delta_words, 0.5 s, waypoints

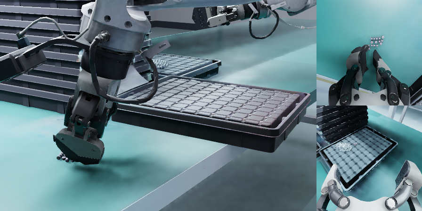R 102 110 1105, -95 24 -20, -21 -2 98, 121. L -98 218 515, -29 96 5, 16 -1 99, 8. Camera 233, 0 29 96, 100 0 0

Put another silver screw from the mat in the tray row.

L left 9 down 3 away 1 tipaway 0 close 1
